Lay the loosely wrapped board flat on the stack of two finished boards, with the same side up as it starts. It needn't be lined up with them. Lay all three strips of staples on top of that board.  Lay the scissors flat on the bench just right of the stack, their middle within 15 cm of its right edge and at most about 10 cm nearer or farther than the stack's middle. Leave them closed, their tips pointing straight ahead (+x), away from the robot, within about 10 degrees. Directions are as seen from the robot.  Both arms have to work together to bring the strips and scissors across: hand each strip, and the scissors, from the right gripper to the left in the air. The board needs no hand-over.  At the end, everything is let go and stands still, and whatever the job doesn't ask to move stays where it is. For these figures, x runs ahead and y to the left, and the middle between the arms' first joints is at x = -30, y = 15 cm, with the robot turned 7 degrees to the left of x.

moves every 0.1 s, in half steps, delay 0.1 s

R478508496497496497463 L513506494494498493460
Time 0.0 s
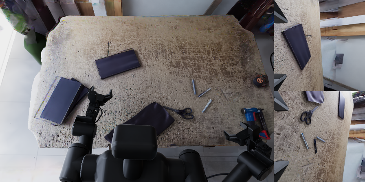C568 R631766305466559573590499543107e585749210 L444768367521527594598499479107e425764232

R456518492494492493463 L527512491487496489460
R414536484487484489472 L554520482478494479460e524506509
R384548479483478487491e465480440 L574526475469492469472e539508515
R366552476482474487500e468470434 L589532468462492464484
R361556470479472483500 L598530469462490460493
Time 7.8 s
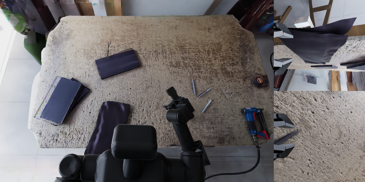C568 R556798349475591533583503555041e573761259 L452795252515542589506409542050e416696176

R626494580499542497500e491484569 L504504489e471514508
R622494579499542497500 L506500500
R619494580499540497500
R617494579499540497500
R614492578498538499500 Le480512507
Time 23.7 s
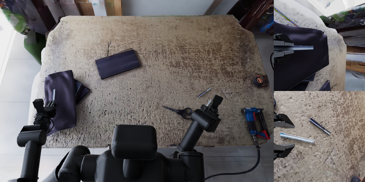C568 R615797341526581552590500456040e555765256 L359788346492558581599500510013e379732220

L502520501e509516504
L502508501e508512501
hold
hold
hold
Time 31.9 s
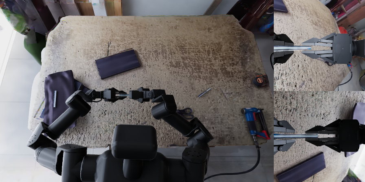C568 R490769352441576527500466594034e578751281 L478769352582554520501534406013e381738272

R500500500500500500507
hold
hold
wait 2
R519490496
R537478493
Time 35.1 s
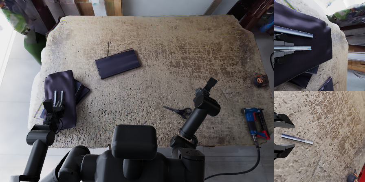C568 R613797368539581545575500434040e557759276 L370791347491558581599501511013e378731221

hold
R496504499
R498504499
R499504497
hold
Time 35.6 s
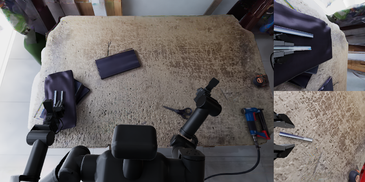C568 R614797368539580545575500433040e557758277 L370790347491557581599501511013e378731221

hold
hold
hold
hold
R500518504 L500500500500500500521
R503538510 L500500500500500500521
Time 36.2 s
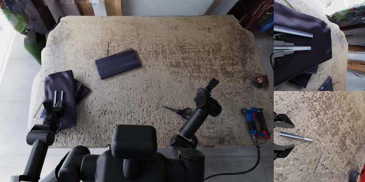C568 R614798369539580545574501433040e558759276 L370790347491557582599501511015e378731221

R501556509 L500500500500500500516
R505560508 L500500500500500500505
R503546503e534502483 L501476496
R503530499e537502482 L501452492
R510516495 L498440489
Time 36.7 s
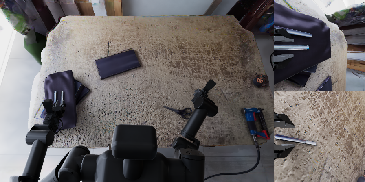C568 R614809371539580545574501433040e561759274 L370785347492557582599500510032e378730220

R503506499 L499442487
L499466491
Re514498497 L498490495
Re514500497 L499504497
R505502498
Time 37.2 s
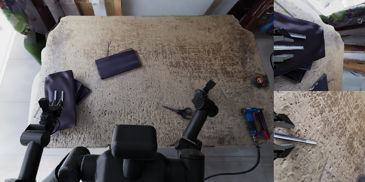C568 R615810371539581544574501433040e563759273 L370778345491557582599501510032e377727217

hold
hold
hold
hold
hold
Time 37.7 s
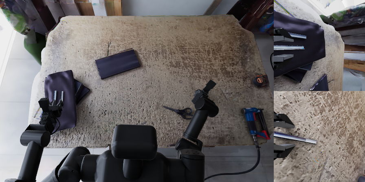C568 R615810371539581545575501433040e564759272 L370778345491557582599500510032e377727217

hold
R501500498498500499460 L500500500498500499508
R501500498498500499460 L500500500498500499508
R496502500499500502473 L497496501502500501505
R496502500499500502489e508500495
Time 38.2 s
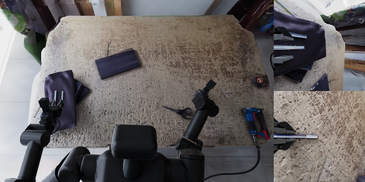C568 R615810371540580544574500433013e564759272 L370778345491557582599501510039e377727217

R488480498500500500489e507502494
R483460494499500497489
R460426498501490498490 L515498499500508500500
R442406499503482499490 L530496501501514503500
R436420499505460493490e536502473 L558490505504528506500
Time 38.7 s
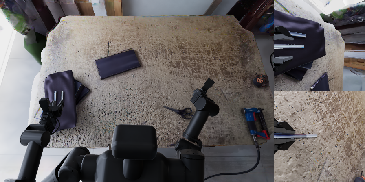C568 R607798369537581545579498439013e567759270 L373777345494557582600501506039e376726217

R431448497504442491490e581498450 L581486506506540507500
R438476483498432484490 L597486503507546509500
R430482486498426484490 L608486503507550509500
R420482484498424482490 L614486503505552508500
R412480483500424483490 L612484504507552509500
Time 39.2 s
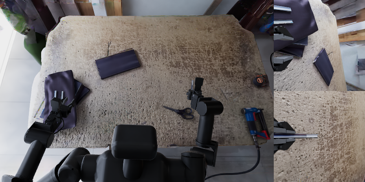C568 R586789368509578561600492496013e587753262 L397773346525552582593509465039e372721220

R396478479502424484490e612416487 L612482504509552510500e479490539
R386476478502424484490e594412506 L612484504507552509500e479492550
R374474475504426484490 L613480507510554508500
R367468479507430488490 L610478508509554510500
R360468478508434490490 L609482507509552510500
